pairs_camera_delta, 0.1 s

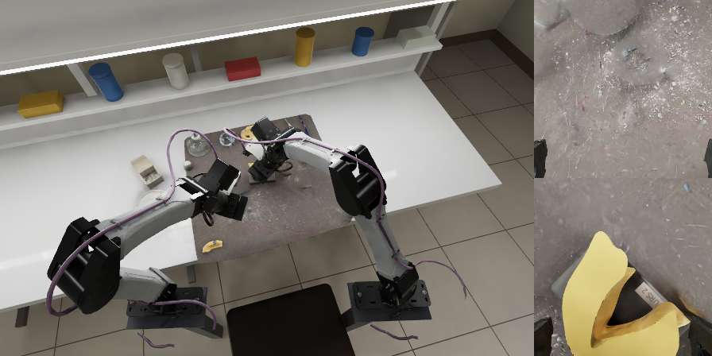R -14 -27 1020, -28 31 91, 60 -69 41, 78. L -120 76 886, 14 15 98, 95 26 -17, 89. Camera 908, -1 -52 -85

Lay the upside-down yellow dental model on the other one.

R: position x=+12 y=-13 z=-39 rotation rx=+0.3 ry=-0.2 rz=+0.1 grip=+1 | L: rotation rx=+0.0 ry=-0.1 rz=+0.0 grip=+1
